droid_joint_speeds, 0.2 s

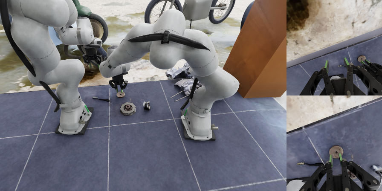R joints -60 -41 128 -121 49 137 37, 211 138 46, 0 0 -100, 0 -100 0, 29. L joints 22 -26 -34 -162 -21 138 11, 347 337 160, 0 0 -100, -3 -100 0, 62. Camera -610 -80 788, 72 4 -69, 5 -100 0

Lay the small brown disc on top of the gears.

[-0.03, -0.07, 0.04, -0.01, 0.10, 0.03, -0.07, 0.22, 0.00, 0.00, 0.00, 0.00, 0.00, 0.00, 0.00, 0.29]
